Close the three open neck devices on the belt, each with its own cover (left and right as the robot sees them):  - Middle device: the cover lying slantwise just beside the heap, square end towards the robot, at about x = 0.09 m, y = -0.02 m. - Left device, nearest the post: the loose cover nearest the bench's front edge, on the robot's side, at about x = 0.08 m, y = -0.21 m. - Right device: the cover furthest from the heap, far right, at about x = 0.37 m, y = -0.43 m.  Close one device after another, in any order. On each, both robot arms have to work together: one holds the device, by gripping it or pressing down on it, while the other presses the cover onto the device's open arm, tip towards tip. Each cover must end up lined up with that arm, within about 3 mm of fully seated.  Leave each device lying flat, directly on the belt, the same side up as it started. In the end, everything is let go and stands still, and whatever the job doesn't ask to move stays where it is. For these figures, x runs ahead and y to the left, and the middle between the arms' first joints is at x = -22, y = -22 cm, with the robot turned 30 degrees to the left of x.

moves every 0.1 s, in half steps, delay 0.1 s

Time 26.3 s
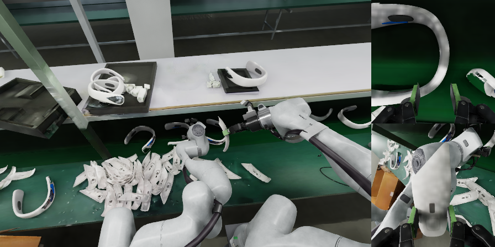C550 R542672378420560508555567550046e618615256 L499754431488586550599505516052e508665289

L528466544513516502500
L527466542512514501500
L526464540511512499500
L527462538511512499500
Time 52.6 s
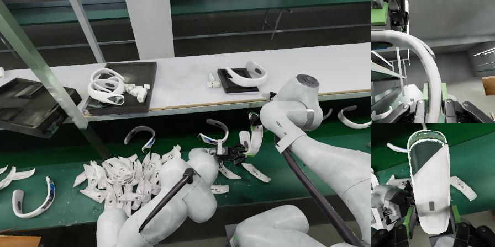C550 R581667379490597522598513485056e587604245 L579693362585451479484515402020e495641299

R502492478 L504510507
R502492478 L504508507
R503492480 L503504505
R503492485 L502502504
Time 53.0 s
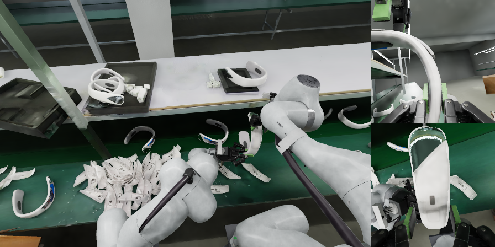C550 R581667378490597521598514485056e588605244 L579694363586452480485514402020e495641299

R503496489
R503500496
hold
R502502504
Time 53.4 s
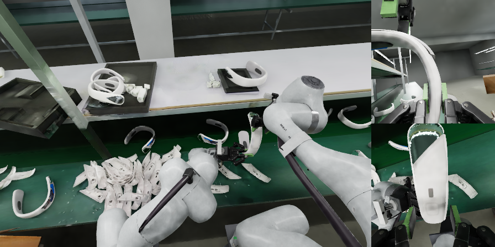C550 R582666376489597522598515485056e588606241 L579694364586453480485514402020e495641299

R500502504
R500500504
R501500506
R501502506
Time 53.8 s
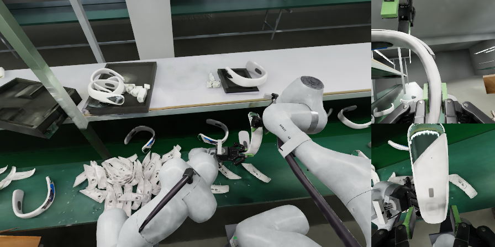C550 R581666376489597522598514486056e588606241 L579694364586453480485514402020e495641299

R503502505
R503502505
R503502505
R501502506
R501502506
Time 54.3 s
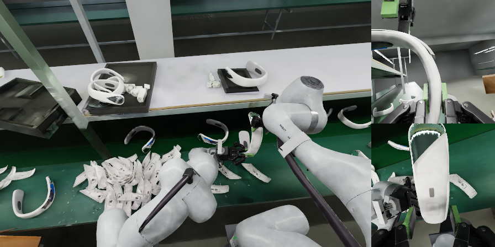C550 R581666376489597522598514485056e588606241 L579694364586453479484514402020e495641299

R500500504
R500498504
R500496504
R500494504
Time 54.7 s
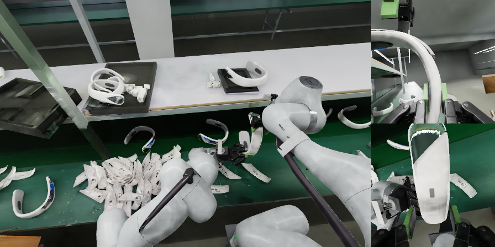C550 R581667376489597521598514485056e588606242 L579694364586453479484514402020e495642299

R500494504
R500496504
hold
hold
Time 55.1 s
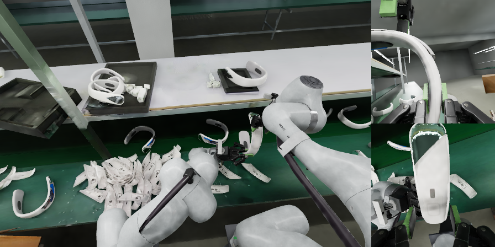C550 R582666376489597522598514485056e588606242 L579694364586453479484514402020e495642299

hold
R500502500499500503476
R502502499499500503476
R502508499499500503477
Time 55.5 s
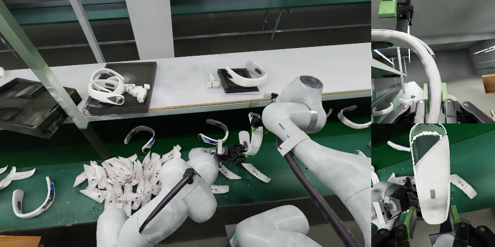C550 R581666377489597522598514485040e587605242 L579694364586453479484514402020e495642299

R503514501499498503492
R503518501
R502524504
R500522504
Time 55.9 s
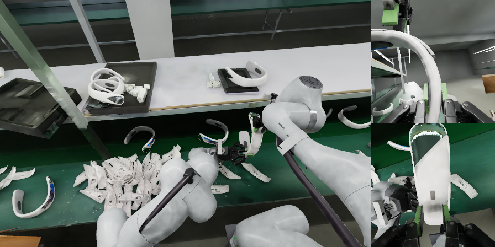C550 R582668377489597521598515485032e587605243 L579694364586453479484514402020e495642299

R498522505
R499516507500498500500
R501510511
R501508515499498498500
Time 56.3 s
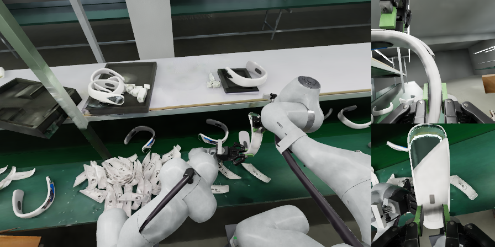C550 R582669378489597521598514485032e587604245 L579695364586453479484513402020e495642299

R502504517 L501496497
R502502521500496496500 L501496497
R503502523 L501496497
R502502524 L501496497
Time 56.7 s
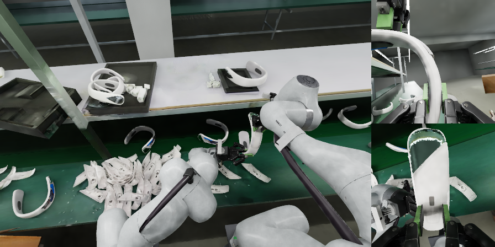C550 R582669380490597521598513485032e586603246 L579695364586453479484513402020e495642299

R502502526500498496500 L501496497
R500502525499498494500 L501496497
R500502525499498494500 L501496497
R499504523499496494500 L501496497
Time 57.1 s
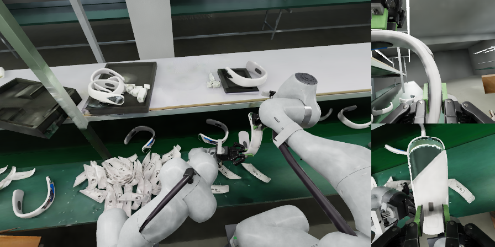C550 R583668383491597521598512485032e586602249 L579695364586453479484513402020e495642299

R498506522 L501496497
R498512517 L501496497
R496518514 L503496496
R495524512 L503496496
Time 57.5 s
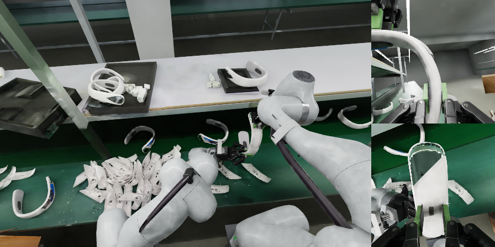C550 R583668385492598520598511486032e585601251 L579695364586453479484513402020e495642299

R496530509 L502496495
R496530509 L503496496
R495528507 L503494496
R495528507 L503494496
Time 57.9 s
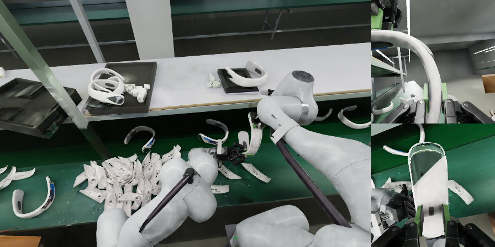C550 R583669385493598520598510486032e585601251 L579695364586453480484513402020e495642299

R495526507 L502492495
R494526506 L503492496
R494526506 L502492495
R494526506 L502492495
R494526506 L502492495
R494526506 L502492495
R494526506 L502492495
R494526506 L502492495
R496522505 L502492495
R496518505 L502492495
R496506502 L502492495
R497494499 L502492495
R498476496 L502492495
R500458491 L503494496
R500450484 L498502505498498505490
R502446478 L492514520491498514490
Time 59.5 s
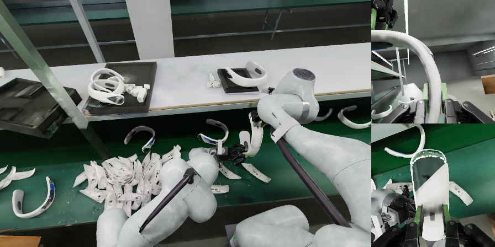C550 R583665386493597521599510486032e584601251 L580693362584451477483516403021e495642299

R500454475498498501500 L477538555484496538490
R500464475 L463560583476494561490
R499476473 L448572602472490579490
R497480472 L436572609470486584490
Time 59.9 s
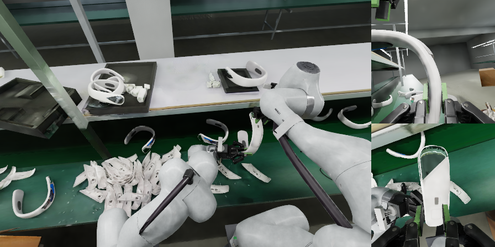C550 R584660386494597522599510486032e584601251 L578697368591464479481511402021e495640298

R496482471 L429570606472478583490
R495482469 L427572602473474580490
R495482469 L428574595478470573490
R495482469499500503500 L426574591480466569490
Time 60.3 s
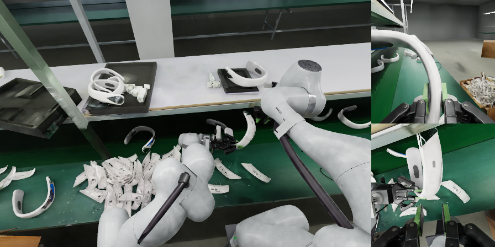C550 R584659385494598521599509486032e584601251 L571705383599499488488496401020e493634296

R496484471 L423574589484464563490e515496465
R496484471 L420572588486462559490e521506464
R496486471 L417570587489460556490
R496486471 L415574588491458555490
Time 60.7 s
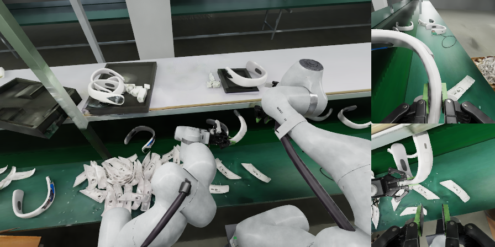C550 R584657385493597522599510486032e585601251 L562712396596529504506491401020e494632290

R496486471 L414576589493456551490
R496486471 L412576590494454548490
R496484471 L409574589495452546490
R497484470 L407570590495450546490
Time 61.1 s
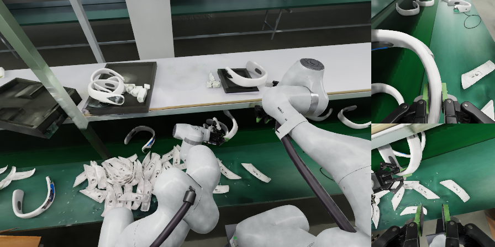C550 R584656384493597522599510487032e585602250 L554720406586547520526494404020e496633287

R497486470500502504500 L406566591496446543490
R497486470 L405562594497444540490
R497486470 L405558594497442538490
R497488470 L402556593496440536490e548586488
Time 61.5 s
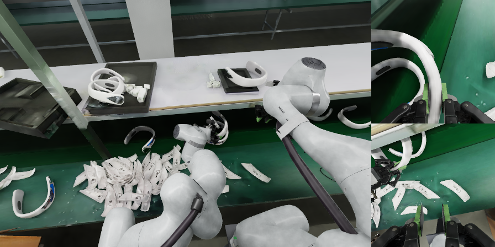C550 R584655384493597522599510487032e585602250 L546726414573558534544498410020e499637284

R497488470 L401552591496438531490e546590493
R497488470 L400550589498438530490
R497488470 L401546587497438529490
R497488470 L402542584498438526490
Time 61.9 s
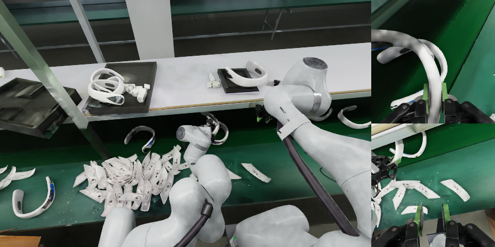C550 R584655383493597522599511487032e585602249 L537732422556567548564502423020e504644283

R497488470 L403536581498438522490
R497488470 L403534581499438519490
R497488470 L404532578500440516490
R498490471 L405530578499442514490
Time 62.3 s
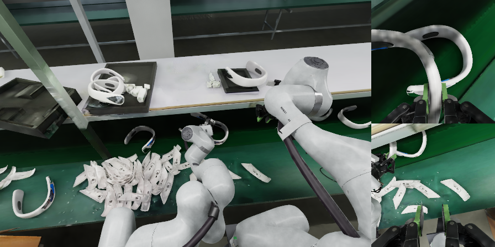C550 R584654383492597522599511487032e585602249 L529738429538573557580505440020e506652284

R498490471 L408528574499444512490
R498490471 L411526572499446512490
R498490471 L414522568500446509490
R498488474 L415520566500448509490
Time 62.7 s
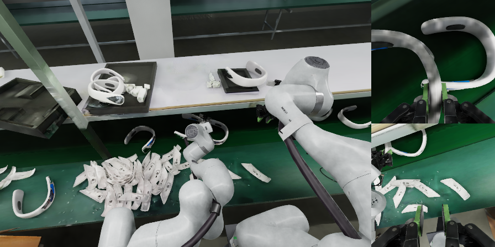C550 R584653381492597522599511487032e585603248 L520743435521578558592505460020e507658288

R497492481501502502500 L417520565502448508490
R499496489 L417518565502450508490e501576531
R497502495 L417518565502450508490
R498506496 L417518565500450509490
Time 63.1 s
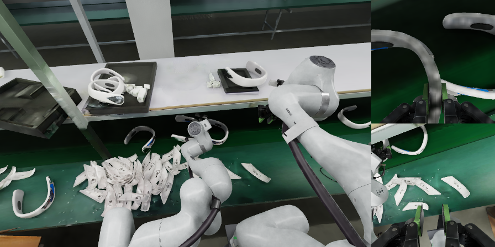C550 R584651379491597522598512487032e586604246 L514746439511581557597504476020e507663291

R498506496500502500500 L416526563499450507490
R498504496 L417530562498450505490
R498504496 L427534555501460506490
R497504495 L438536549504468507490
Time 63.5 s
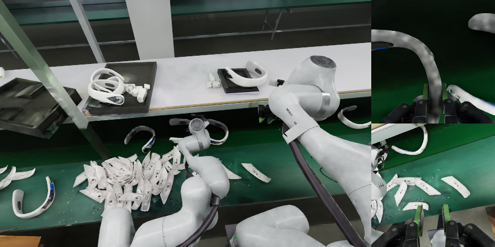C550 R584651379491597522598512487032e586604245 L507752443499585552600503497020e506670296

R498504496 L449528541506478508490e486536533
R498506496 L457518534509482509490e489524526
R498506496 L462514531510486506490
R498508496 L465508532512488505490
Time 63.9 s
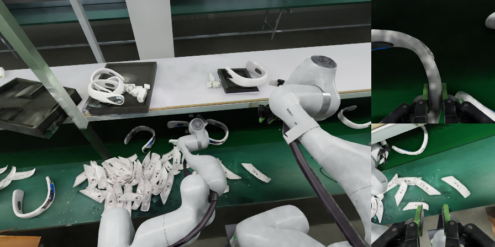C550 R584650379491597523598512487032e586604245 L505757444496586550600504501020e505673299

R499506498 L464510530512488505490
R499506498 L462510531512488505490
R499506498 L462512531512488505490
L461514532512488505490
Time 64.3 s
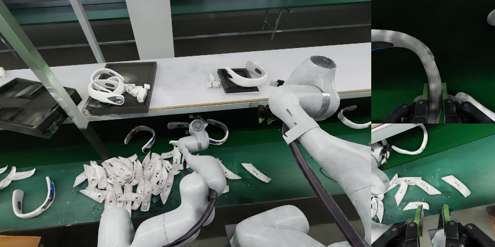C550 R584651378491597522598512486032e586604245 L506760444496586550600504501020e505674300

L461516532512488505490e487516523
L461514532513488507490e487514523
L461510532513488507490
R502498504 L463504533512488505490
